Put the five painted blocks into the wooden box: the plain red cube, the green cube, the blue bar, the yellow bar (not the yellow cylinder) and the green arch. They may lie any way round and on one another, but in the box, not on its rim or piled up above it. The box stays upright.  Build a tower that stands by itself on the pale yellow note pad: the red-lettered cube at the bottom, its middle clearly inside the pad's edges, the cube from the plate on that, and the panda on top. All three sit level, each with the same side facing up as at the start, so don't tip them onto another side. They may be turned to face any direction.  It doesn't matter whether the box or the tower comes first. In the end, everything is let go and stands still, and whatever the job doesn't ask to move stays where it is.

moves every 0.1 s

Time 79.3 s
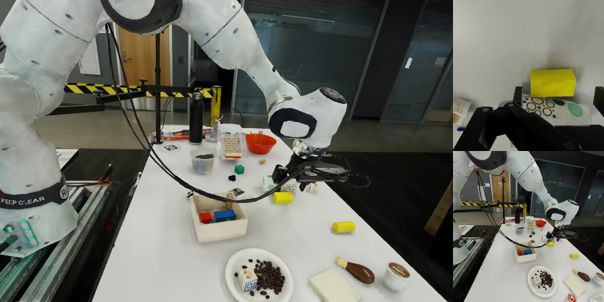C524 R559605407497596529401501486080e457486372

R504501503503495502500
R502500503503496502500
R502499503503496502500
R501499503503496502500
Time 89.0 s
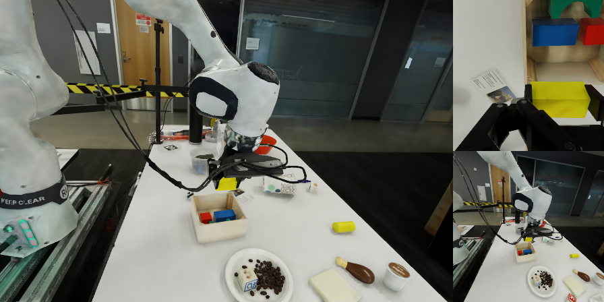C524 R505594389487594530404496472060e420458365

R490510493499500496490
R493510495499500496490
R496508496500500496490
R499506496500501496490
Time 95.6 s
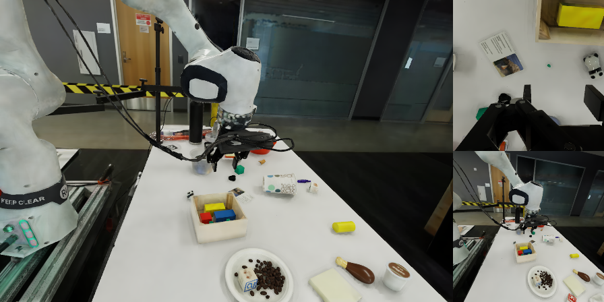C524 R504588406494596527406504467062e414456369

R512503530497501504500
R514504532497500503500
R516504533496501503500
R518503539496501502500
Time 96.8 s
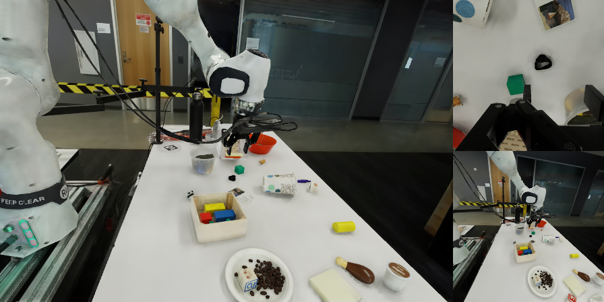C524 R515588436494597523407503464062e428462376

R515504530496501503500
R515510531496501503500
R516515531496501503500
R517518533496501502500
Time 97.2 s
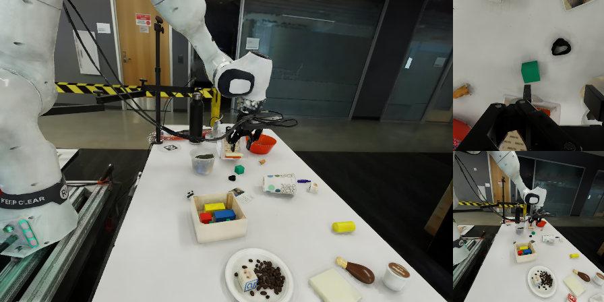C524 R519589447494598521407503463062e434466380

R515516526496501503500
R512520518496501503500
R510522510496501502500
R508522505496502502500
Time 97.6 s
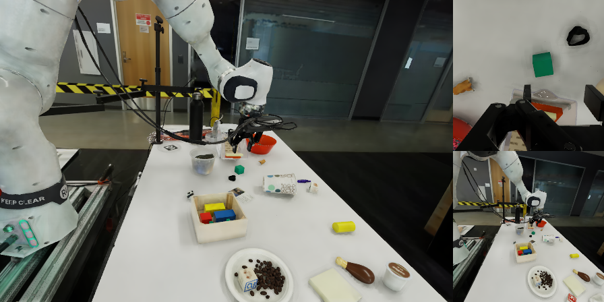C524 R521595455493598520408502461062e440472384

R508521503496502501500
R508518502496502501500
R508515502496502500500
R509513501497502500500
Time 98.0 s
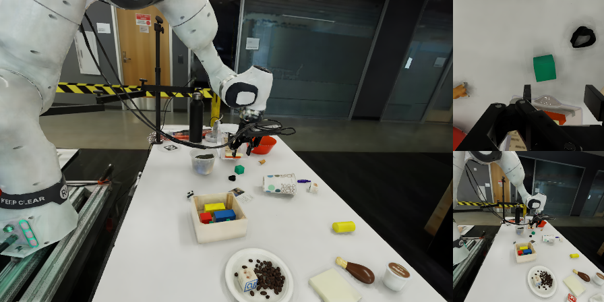C524 R521600457492598519408500460062e443475386

R508512501497503499500
R509511501497503499500
R509511501497503499500
R508509500498502499500
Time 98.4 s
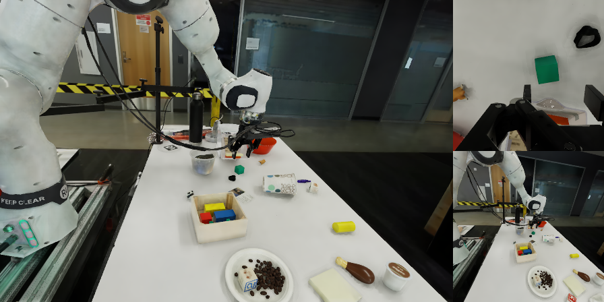C524 R521602458492598518408499460062e444476387

R508507499498503499500
R508505498498503499500
R508503497498503499500
R508502497498502499500
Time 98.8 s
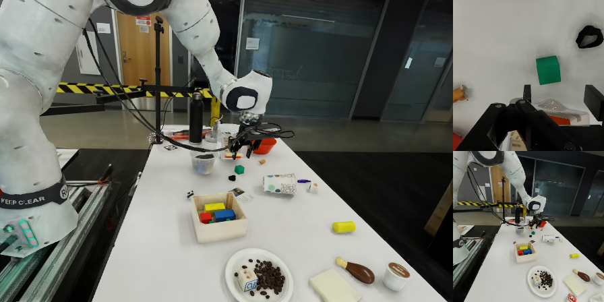C524 R522603458492598518408499461062e445477387

R507503497498502499500
R506503498498502500500
R504503499
R502501499
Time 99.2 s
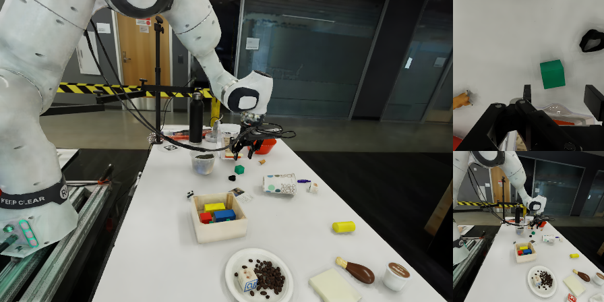C524 R523604458493598517407500462062e446478387

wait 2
R498499499
R498499498
R498499498
R498499498
R498499498
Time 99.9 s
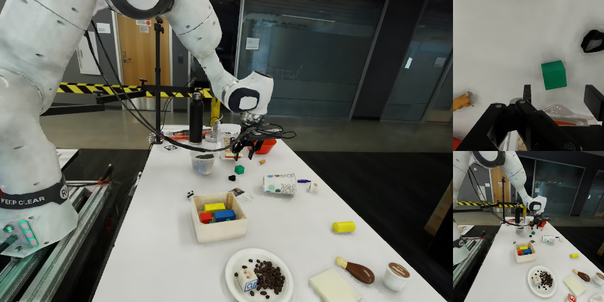C524 R524604458493598516407499463062e446478387

R498499499
R499499499
hold
hold
R502511499504494501496
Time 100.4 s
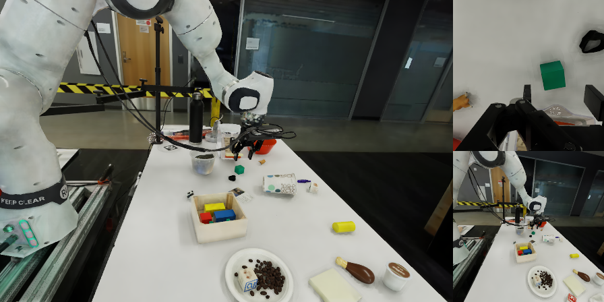C524 R524604457492598516407499463062e446478387

R505521499508489503500
R505525500509487504500
R504528505508491503500
R502526510506495502500
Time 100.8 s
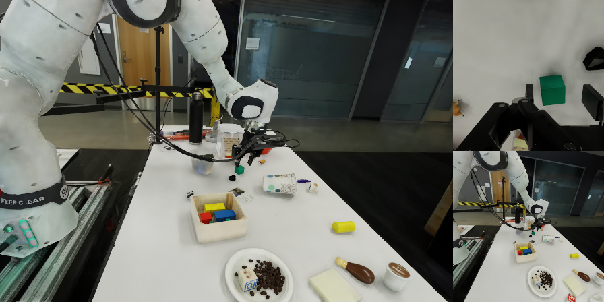C524 R525610454488597519411498454058e450482385

R499522516505497501500
R498517518505498500500
R500514517505498499500
R502513515505499498500
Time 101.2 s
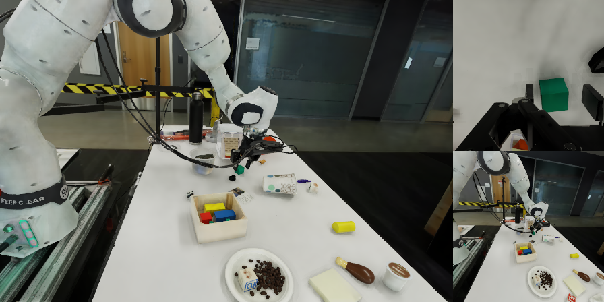C524 R523615456486597519412496453058e453485386

R503512513504499498500
R501508510504499498500
R499504508504499498500
R498502507504499498500
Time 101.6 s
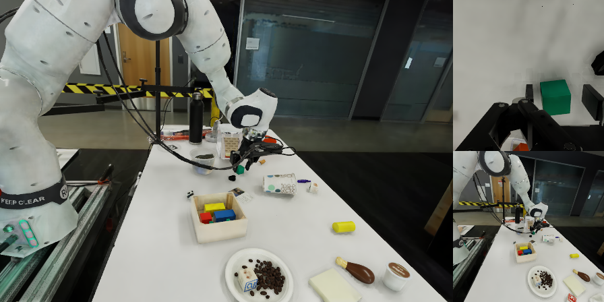C524 R523616457485597520412496453058e453486386

R498501507504499498500
R498501507504499498500
R498502506504499498500
R499502506504499498500
R498502504503499498500
R498501502
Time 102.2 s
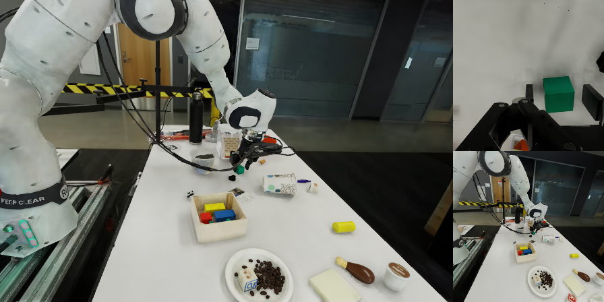C524 R523617458487597522412499452058e453486386

hold
hold
hold
R500498499
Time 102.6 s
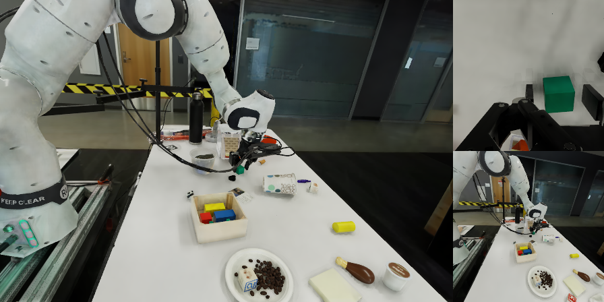C524 R523617459487596523412500452058e453486386

R500498499
R500498499
hold
hold
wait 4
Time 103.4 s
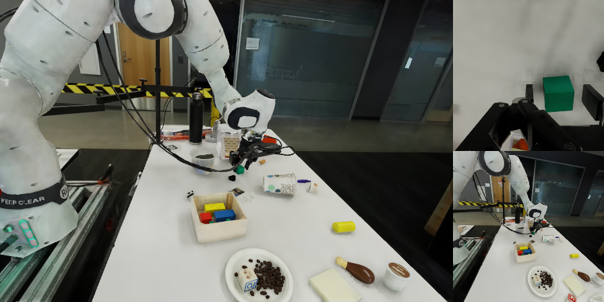C524 R523617458487596523412500452058e453485386

R499500500500500501460
R499500500500500501460
R500500500500500501460
R499500500500500501460
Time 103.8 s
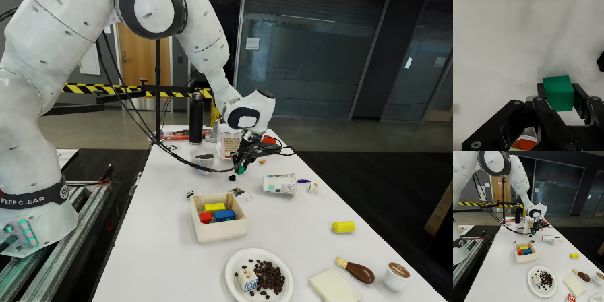C524 R523617458487596523412500452032e453485386

R499501500500500501465
R499501500499500500470
R500478490499500500470
R500456480499500500470
